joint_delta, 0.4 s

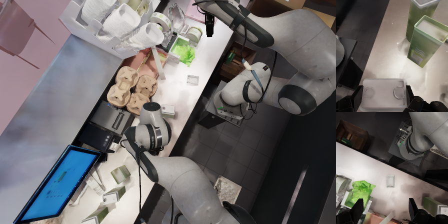R joints -23 -37 5 -121 0 71 135, 260 -389 493, -23 3 -97, -40 91 12, 74. L joints -10 -18 -28 -152 15 109 -146, 270 210 195, -13 56 -82, 98 21 -1, 70. Camera 185 125 1210, 8 -16 -98, -88 -47 0

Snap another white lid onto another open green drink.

R500500500500500500500501 L499490499497496499502520
